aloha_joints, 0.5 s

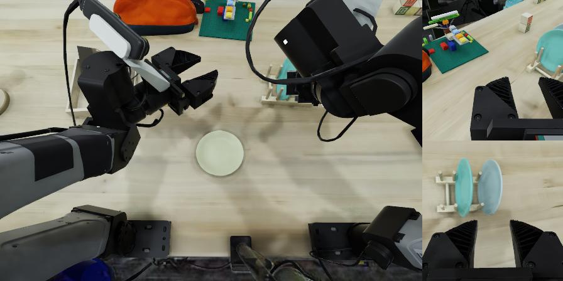R joints 42 75 58 -52 39 36, 291 -148 166, 63 -28 -73, -13 -96 26, 45. L joints -10 78 17 47 35 8, 336 80 147, 69 -70 -20, -71 -70 1, 44. Camera 22 57 530, 36 1 -93, 1 -100 -1
[-0.174, 1.353, 0.301, 0.813, 0.611, 0.135, 0.47, 0.730, 1.303, 1.017, -0.915, 0.687, 0.635, 0.48]

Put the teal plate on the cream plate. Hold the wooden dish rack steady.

[-0.234, 1.716, 0.542, 0.888, 0.839, 0.236, 0.38, 0.735, 1.630, 1.394, -1.200, 0.612, 0.838, 0.41]
